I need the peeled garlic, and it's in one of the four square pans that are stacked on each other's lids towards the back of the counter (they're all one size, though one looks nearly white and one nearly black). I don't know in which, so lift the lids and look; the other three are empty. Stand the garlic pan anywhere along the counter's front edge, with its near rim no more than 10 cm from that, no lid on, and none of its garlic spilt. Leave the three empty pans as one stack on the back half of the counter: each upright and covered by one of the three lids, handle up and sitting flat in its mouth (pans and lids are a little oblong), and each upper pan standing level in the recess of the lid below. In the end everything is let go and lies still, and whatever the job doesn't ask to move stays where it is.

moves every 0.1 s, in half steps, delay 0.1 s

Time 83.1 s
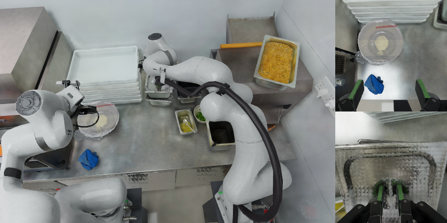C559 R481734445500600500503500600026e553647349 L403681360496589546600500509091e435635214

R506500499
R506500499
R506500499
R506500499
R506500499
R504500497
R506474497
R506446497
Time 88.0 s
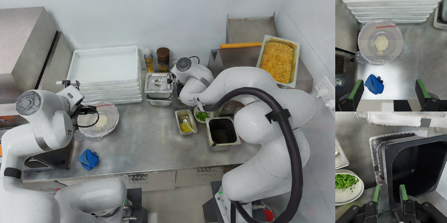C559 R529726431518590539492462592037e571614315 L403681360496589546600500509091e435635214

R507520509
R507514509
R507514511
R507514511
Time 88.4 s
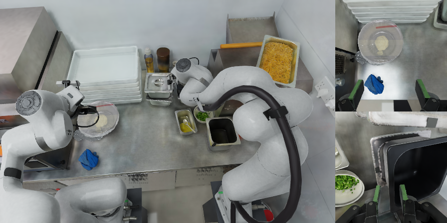C559 R530729432518591538491463593037e571615317 L403681360496589546600500509091e435635214

R504516513
R504514513
R502516512
R502516512
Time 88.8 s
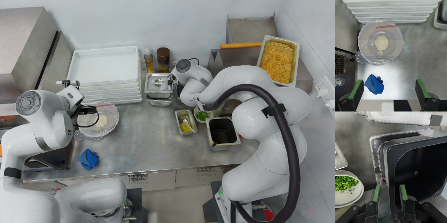C559 R531731433519591537492464593037e571616318 L403681360496589546600500509091e435635214

R502518514
R500516514
R500516514
R500518514
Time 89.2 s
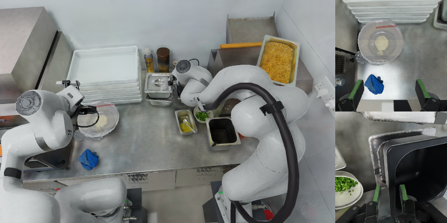C559 R531733434520591537492464593037e570617320 L403681360496589546600500509091e435635214

R500518514503500504500
R500516514
R500516514503500504500
R500516514503500504500
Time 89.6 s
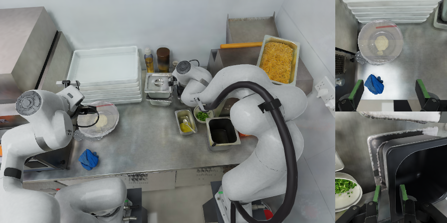C559 R532735435520591537492464593037e570618322 L403681360496589546600500509091e435635214

R500518514503498504500
R498516514503498504500
R496512512503498504500
R495506509503500504500
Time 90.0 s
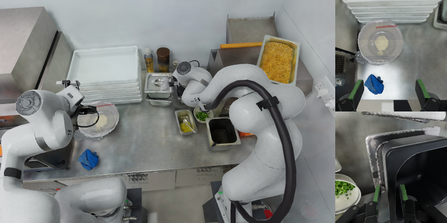C559 R533738436520591537492464593037e570619324 L403681360496589546600500509091e435635214

R495502507503500504500
R495500505503500504500
R497500506503500504500
R497500504
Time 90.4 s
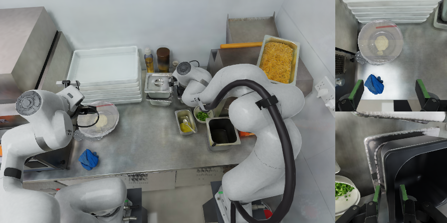C559 R532738436519591537492464593037e570619324 L403681360496589546600500509091e435635214

hold
hold
hold
R501502496
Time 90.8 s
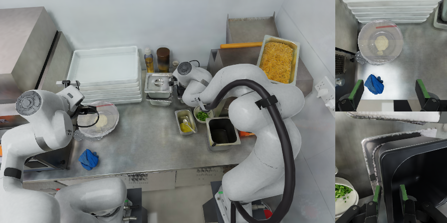C559 R532738437518591538493463592037e570619325 L403681360496589546600500509091e435635214

R503502496
R503500496
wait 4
R500498498500500500464
R500498498500500500464
R500498498500500500467
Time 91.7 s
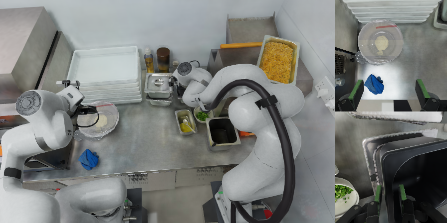C559 R532738437518591538493463592029e570619325 L403681360496589546600500509091e435635214

R500498498500500500477
R500498498500500500486
R500498498500500500489
R500498498500500500489
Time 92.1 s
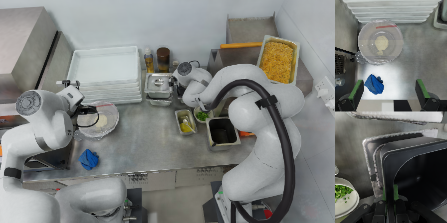C559 R532738437518591538493463592012e570619325 L403681360496589546600500509091e435635214

R500498498500500500489
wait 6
R500490498
R500480500
R500460500
R500440502
R496400501
R494364503500502498490
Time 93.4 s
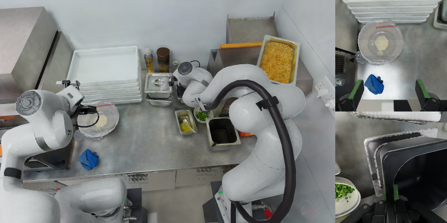C559 R532737436517591538494463593012e570618323 L403681360496589546600500509091e435635214

R488326502
R479302503503504496490
R443314506501506496490
R408336510500508498490
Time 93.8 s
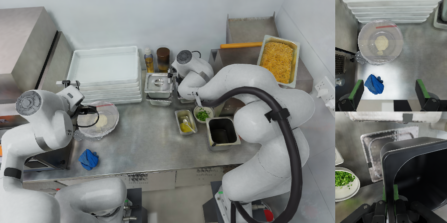C559 R530717435519591538496462592012e571614315 L403681360496589546600500509091e435635214

R364392506498508498490
R334440502498508500490
R321486498496510501490
R320514500496510501490
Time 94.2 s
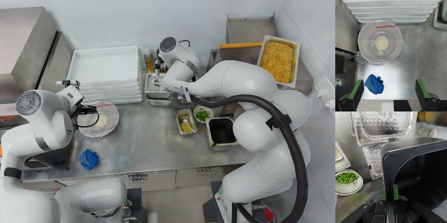C559 R512701432521590538499461592012e567614312 L403681360496589546600500509091e435635214

R342524507498510500490
R363522512498510498490
R401510519500510498490
R428498523500508498490
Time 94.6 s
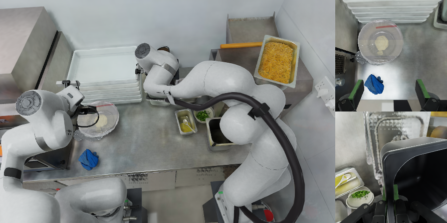C559 R489706427521591536501463593012e559619320 L403681360496589546600500509091e435635214

R460488529502506498490
R480480530503506496490
R492478527503504496490
R495478524
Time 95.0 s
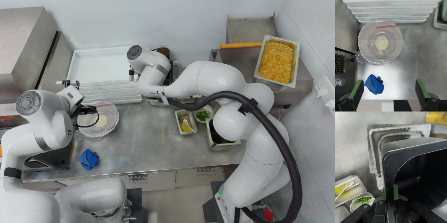C559 R482708427521591535503463593012e556623324 L403681360496589546600500509091e435635214

R495478522
R495480520
R493482519
R492484515
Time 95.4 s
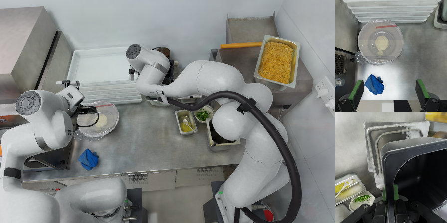C559 R483707428523591535503463593012e555623325 L403681360496589546600500509091e435635214

R492488511
R495492505
R498496502
hold
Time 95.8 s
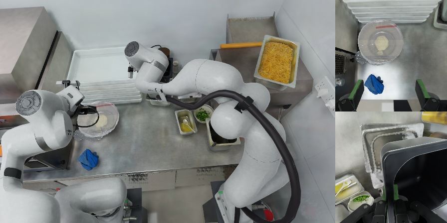C559 R482706430523591536504463593012e554625326 L403681360496589546600500509091e435635214

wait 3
R503516496
R505530495500498500490
R505534493
R503538494
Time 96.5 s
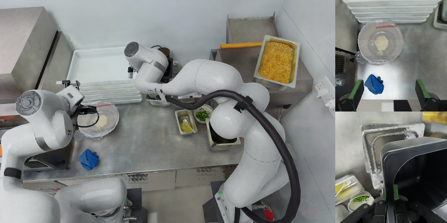C559 R482707430524591535504463593012e554625327 L403681360496589546600500509091e435635214

R500534498
R498526500
R498522502503496504490
R498518502503496504490
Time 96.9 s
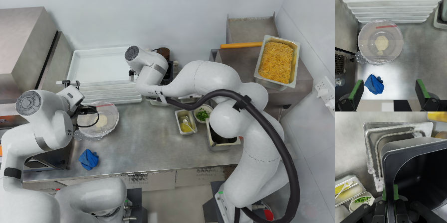C559 R482711429525591534503464593012e554625327 L403681360496589546600500509091e435635214

R497518504503496504490
R499520504
R499520504
R499522504
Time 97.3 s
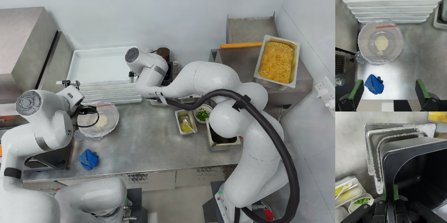C559 R482713429524591535502464593012e554626328 L403681360496589546600500509091e435635214

R501516504
R501512504
R501506504
R501506504
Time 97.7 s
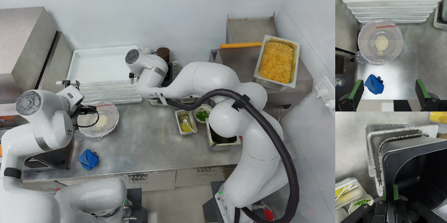C559 R482715429524591535502464593012e553626328 L403681360496589546600500509091e435635214

R501506504
R504504503
R506502499
R507502495
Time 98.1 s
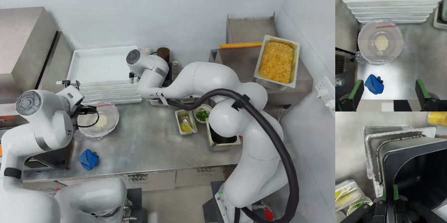C559 R481716430522591536502463593012e554626328 L403681360496589546600500509091e435635214

R507502493
R507502495
R505502495
R503502496
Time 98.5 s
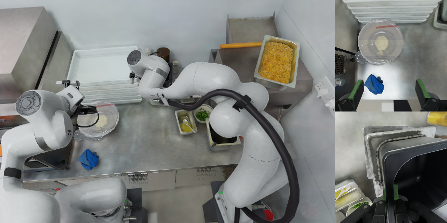C559 R482716430522590537502462593012e554625328 L403681360496589546600500509091e435635214

hold
hold
hold
R500500498498502500525
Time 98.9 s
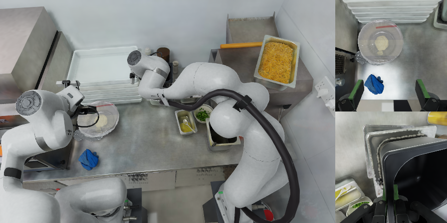C559 R482716430522590537502462593012e554625327 L403681360496589546600500509091e435635214

R500500498498502500525
R500500498498502500524
R500504498498500500514
R499508496498500500505
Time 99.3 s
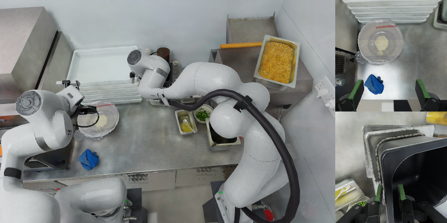C559 R482715430522590537502461592034e554625327 L403681360496589546600500509091e435635214

R499510496
R499510496
R498508498
R498506498
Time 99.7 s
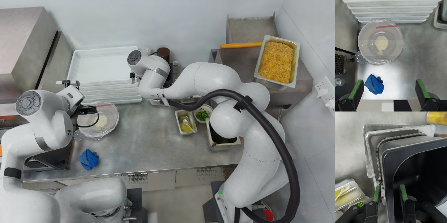C559 R482715430522590537502462592037e554625327 L403681360496589546600500509091e435635214

R498504500
R498504500
R498504500
R491482493
R486458484
R481428473
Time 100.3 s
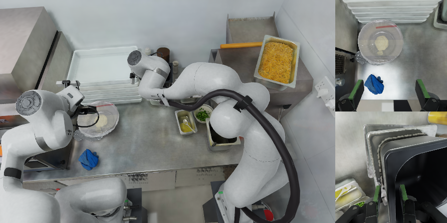C559 R482715429522591536503462593037e554625327 L403681360496589546600500509091e435635214

R481402463
R523404461499514504500
R565416464497528508500
R625444472496544514500
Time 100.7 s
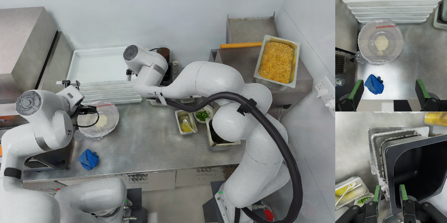C559 R480705425521591535507463593037e556622323 L403681360496589546600500509091e435635214

R666468478498556518500
R694488482497564520500
R700496483501566522500
R681510492502568527500
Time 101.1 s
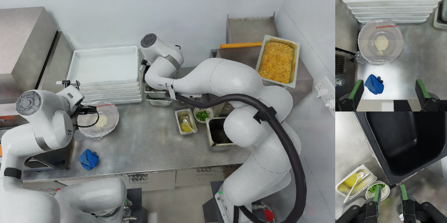C559 R502700424522594525536468588037e563616316 L403681360496589546600500509091e435635214

R660522499502570529500
R618560526502570529500
R584596552502570529500
R542628574502568527500
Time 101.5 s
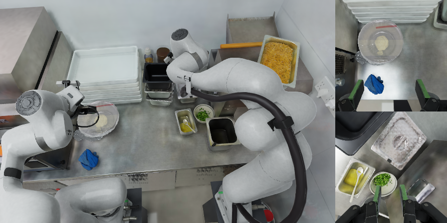C559 R526705426517597517569476568037e570614312 L403681360496589546600500509091e435635214

R516648591500566526500
R498658603500566526500
R489656614500566526500
R489638614501562524500
